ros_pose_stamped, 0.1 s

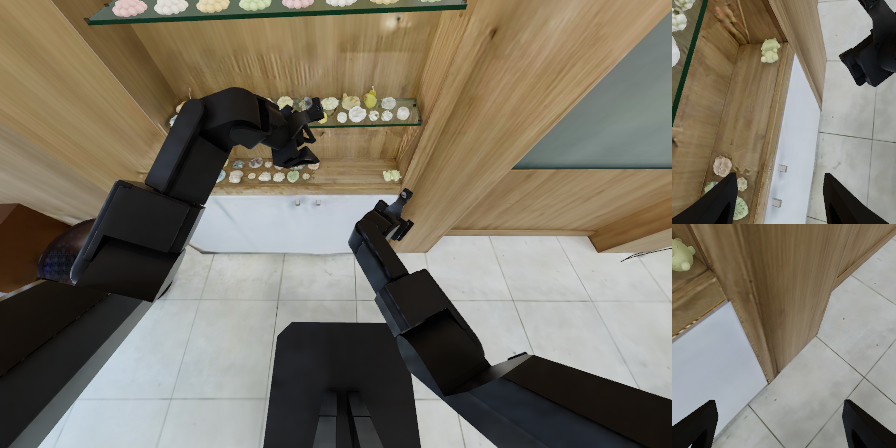R 568 -164 133, 55 -53 -64, -70 -72 0, 73. L 599 82 373, 35 -59 -73, -93 -18 -31, 49. Base. Camera 218 25 716, 49 1 -87, 1 -100 0
right_pose: {position: {x: 0.5684, y: -0.1639, z: 0.1325}, orientation: {x: 0.840, y: -0.340, z: 0.392, w: 0.158}}
right_gripper: {position: 0.0731}
left_pose: {position: {x: 0.5991, y: 0.0823, z: 0.3734}, orientation: {x: 0.681, y: -0.632, z: 0.356, w: 0.103}}
left_gripper: {position: 0.0494}
base: {forward: 0.0000, left: 0.0000, turn_left: 0.000}

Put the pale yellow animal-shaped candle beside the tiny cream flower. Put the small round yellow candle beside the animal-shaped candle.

right_pose: {position: {x: 0.5683, y: -0.1639, z: 0.1325}, orientation: {x: 0.840, y: -0.340, z: 0.392, w: 0.157}}
right_gripper: {position: 0.0737}
left_pose: {position: {x: 0.5989, y: 0.0823, z: 0.3732}, orientation: {x: 0.681, y: -0.631, z: 0.355, w: 0.104}}
left_gripper: {position: 0.0492}
base: {forward: 0.0103, left: 0.0013, turn_left: 0.001}
